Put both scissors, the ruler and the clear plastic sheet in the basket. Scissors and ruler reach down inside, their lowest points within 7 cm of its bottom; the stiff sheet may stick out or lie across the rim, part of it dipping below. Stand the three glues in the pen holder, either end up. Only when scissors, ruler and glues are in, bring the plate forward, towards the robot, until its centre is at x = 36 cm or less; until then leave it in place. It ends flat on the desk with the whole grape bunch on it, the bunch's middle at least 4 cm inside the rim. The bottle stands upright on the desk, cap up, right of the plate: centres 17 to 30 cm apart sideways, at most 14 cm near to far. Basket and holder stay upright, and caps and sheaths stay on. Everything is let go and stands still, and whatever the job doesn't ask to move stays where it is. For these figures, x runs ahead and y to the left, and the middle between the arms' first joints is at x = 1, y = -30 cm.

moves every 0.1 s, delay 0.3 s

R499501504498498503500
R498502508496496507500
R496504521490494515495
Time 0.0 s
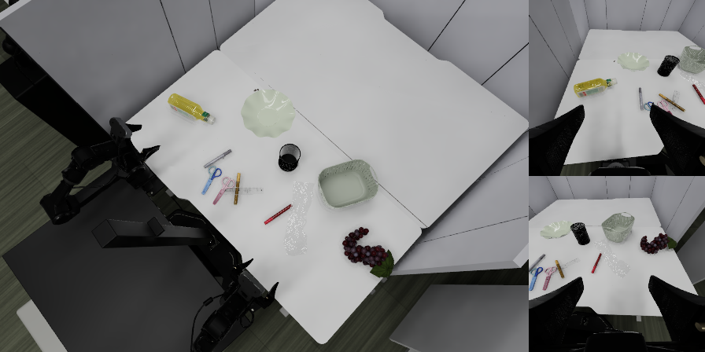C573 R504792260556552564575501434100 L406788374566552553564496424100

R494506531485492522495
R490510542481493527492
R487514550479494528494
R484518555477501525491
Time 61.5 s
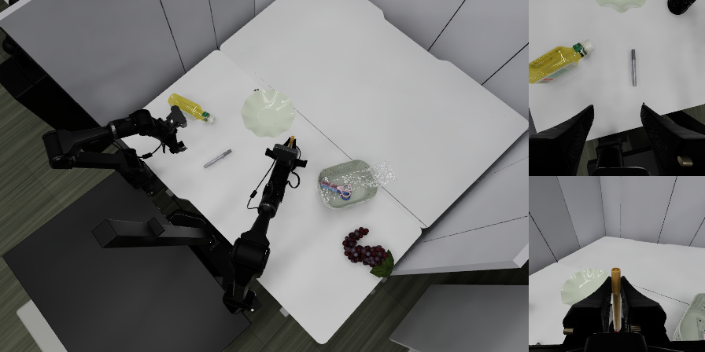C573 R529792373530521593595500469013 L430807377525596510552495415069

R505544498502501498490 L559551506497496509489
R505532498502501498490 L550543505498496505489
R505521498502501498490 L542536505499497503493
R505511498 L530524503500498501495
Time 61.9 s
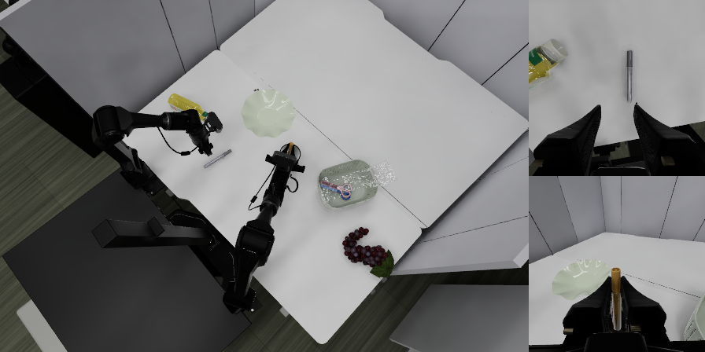C573 R529809373530521593595500470013 L450825378503600499554498416047

R505506497 L521515502
R505504497502501499520 L512507500
R505503497501501499520 L507502500
R505503497501501499514 L505500499
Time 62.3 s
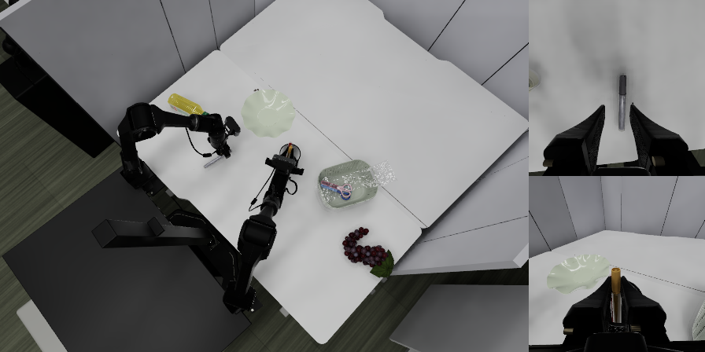C573 R529815373529521593595500470013 L462837380498600498557499418037

R505504497 L504499499
R505504497 L504499499
R504504497 L503500499
R502503498 L503500500
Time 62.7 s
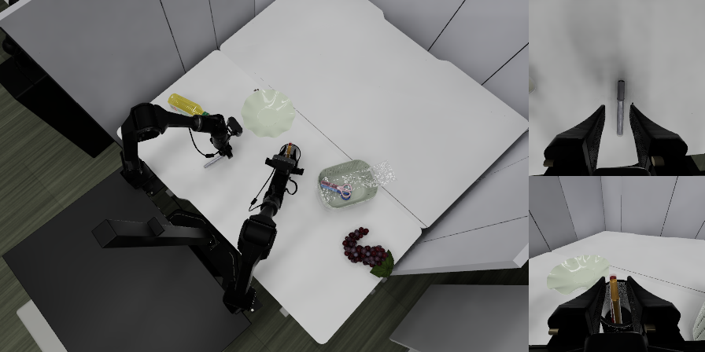C573 R530815373530520594595500470031 L463838380498600498557499418037

R501502499
hold
hold
hold
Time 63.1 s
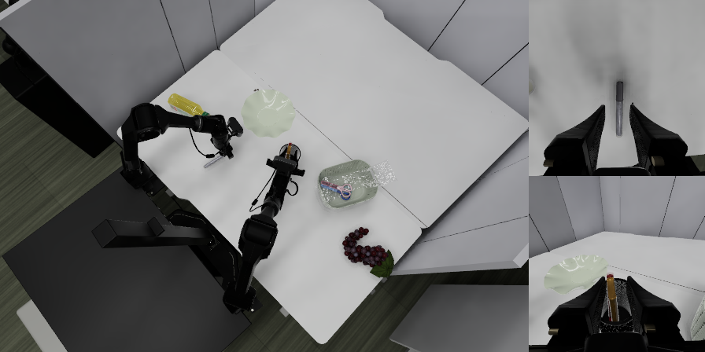C573 R531816373530519593595500469031 L464838380499600498557499418037

hold
R498492496 L505504502
R497484492 L511508504500501500500
R495472473495501501500 L510518503
R493463456490502503500 L505526502
R494474434482505506507 L501525501
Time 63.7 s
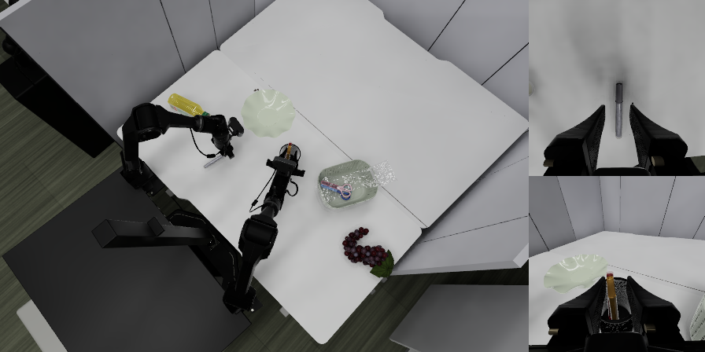C573 R530816372530519593595499469031 L465839381499600498557499418037

R496487420476507508507 L499521501
R497499412473508510509 L496513500
R497503409473509511506 L495508500
R496504409475510511508 L495504500500501501469
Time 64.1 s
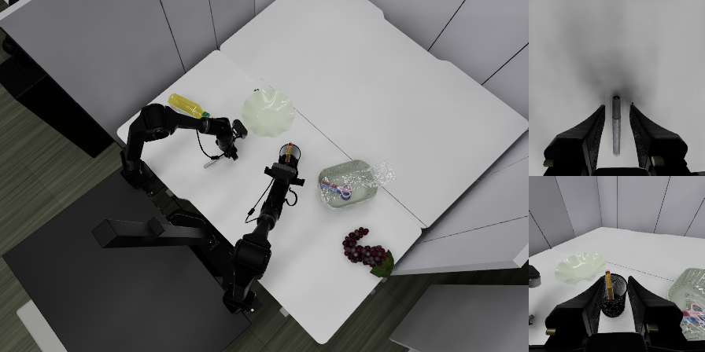C573 R529805356533530590594498466036 L468846381500600499557499418037

R495504409477511512505 L495503500500501502469
R494504408478513513507 L494496500500500502485
R493504407479515513505 L494488499499500502494
R493504409480517514507 L495476499499500502494
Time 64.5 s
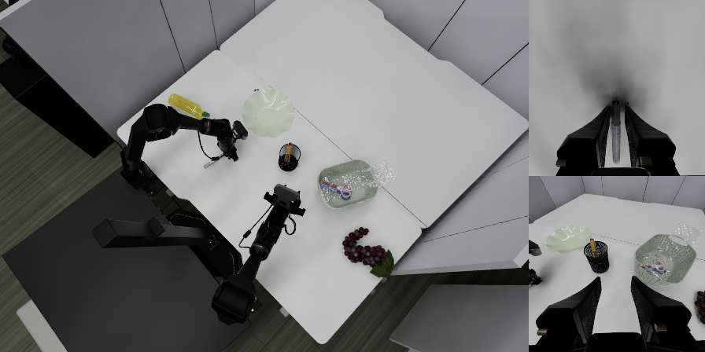C573 R529803326537557574590497457046 L468848381500600499557499418018

R493503412481519515506 L496465500499500501494
R493503425484518515506 L498467500
R493501437487517514500 L499473500
R495498457491512510500 L499484500
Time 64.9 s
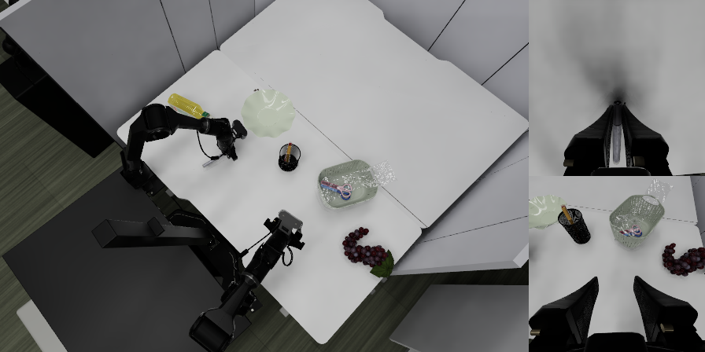C573 R528802300540573555583498444053 L467846381499600499557499418013

R495497472494509508500 L499490500
R496497485497505505500 L499494500
R497497493499502503500 L499495500
R498496498 L499494500
